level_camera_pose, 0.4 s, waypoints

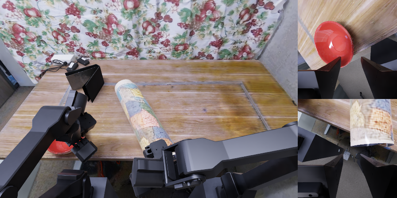R 23 533 191, -24 91 35, 91 8 41, 33. L -283 541 303, -31 92 25, 71 40 -57, 40. Camera 651, -1 72 69, 100 1 0
R506633298476591535591508541033 L429635326469592525571540443040

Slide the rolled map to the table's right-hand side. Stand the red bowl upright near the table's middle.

R502647305476591535590508542034 L426648329469592526571540443040
